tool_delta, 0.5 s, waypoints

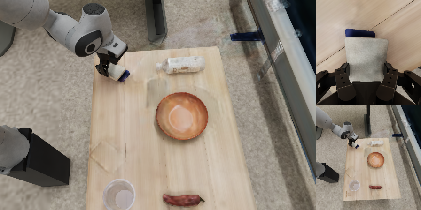R -218 884 622, -2 100 -2, -48 -2 -88, 58. Camera 931, -1 89 45, 100 1 0

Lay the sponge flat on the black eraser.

R499492503502500500460
